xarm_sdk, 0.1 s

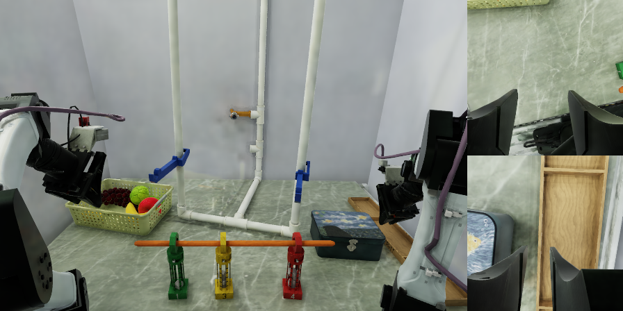R 348 -450 74, 66 6 -75, 9 -100 0, 21. L 173 332 230, 65 -16 -74, -24 -97 0, 52. Camera -321 -11 520, 94 3 -35, 3 -100 0
right.set_servo_cartesian([348.1, -449.7, 74.3, -180.0, -41.2, 4.9])
right.set_gripper_position(202)
left.set_servo_cartesian([173.0, 332.4, 230.3, -179.8, -42.3, -14.0])
left.set_gripper_position(495)

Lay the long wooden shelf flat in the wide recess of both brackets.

right.set_servo_cartesian([365.4, -451.6, 58.8, -180.9, -42.7, 5.4])
left.set_servo_cartesian([173.0, 332.3, 230.4, -179.7, -42.4, -14.1])
left.set_gripper_position(496)
